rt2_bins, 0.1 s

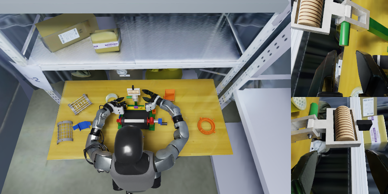R 407 -46 217, 54 82 -18, 24 6 97, 62. L 390 87 161, 69 -66 -30, -51 -14 -85, 25. Camera -82 -38 1116, 46 -2 -89, 0 -100 2

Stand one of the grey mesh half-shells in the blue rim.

0 125 123 132 136 133 118 60 128 134 129 114 126 134 137
